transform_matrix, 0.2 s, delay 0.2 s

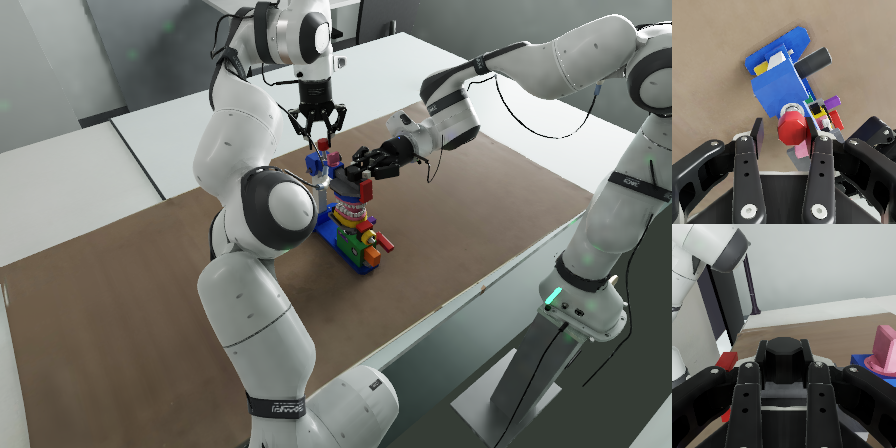R 419 32 273, -1 100 -1, 99 1 -13, 29. L 543 42 293, -12 2 -99, -47 -88 4, 43. Camera -175 522 868, 57 -42 -70, -59 -81 0
right matrix: 0.132 0.991 -0.010 0.419 0.013 0.009 1.000 0.032 0.991 -0.132 -0.012 0.273; gripper: 0.029
left matrix: 0.874 -0.471 -0.119 0.543 -0.472 -0.881 0.024 0.042 -0.116 0.035 -0.993 0.293; gripper: 0.043

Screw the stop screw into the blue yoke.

right matrix: 0.133 0.991 -0.010 0.419 0.014 0.009 1.000 0.032 0.991 -0.133 -0.012 0.273; gripper: 0.000
left matrix: 0.902 -0.412 -0.129 0.539 -0.415 -0.910 0.004 0.034 -0.119 0.050 -0.992 0.295
